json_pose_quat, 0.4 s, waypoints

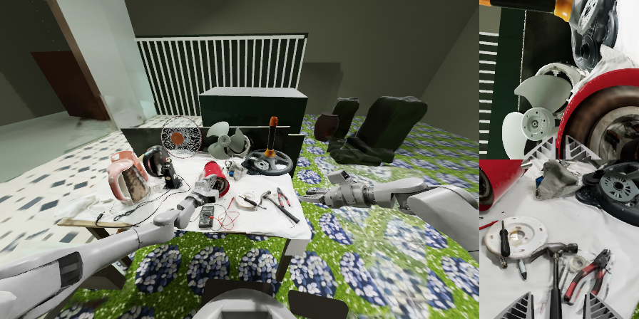R 535 -286 197, 60 47 -65, 61 -79 0, 43. L 719 169 160, 95 -29 -15, -17 -6 -98, 5. Base. Camera 48 25 711, 84 0 -54, 0 -100 0
{"right": {"position": [0.535, -0.286, 0.197], "rotation": [0.137, -0.859, -0.291, -0.398], "gripper": 0.043}, "left": {"position": [0.719, 0.169, 0.160], "rotation": [0.361, -0.482, 0.585, -0.543], "gripper": 0.005}, "base": [0.000, 0.000, 0.000]}

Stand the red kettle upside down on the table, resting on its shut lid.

{"right": {"gripper": 0.044}, "left": {"position": [0.718, 0.168, 0.161], "rotation": [0.359, -0.483, 0.587, -0.542], "gripper": 0.000}}
